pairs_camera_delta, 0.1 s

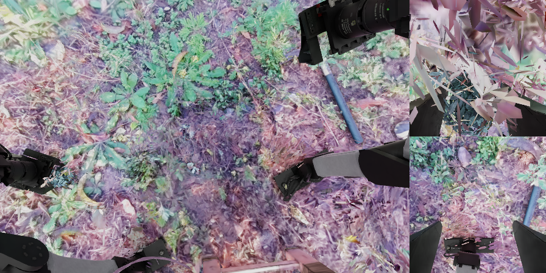R 255 -197 495, -20 -24 95, 90 -43 8, 87. L -485 127 731, -8 16 98, 30 -94 18, 64. Camera 940, -1 -17 -99

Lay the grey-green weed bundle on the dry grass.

R: position x=+0 y=+0 z=+0 | L: position x=-2 y=+4 z=+6 rotation rx=+0.1 ry=+0.5 rz=+0.4 grip=-41
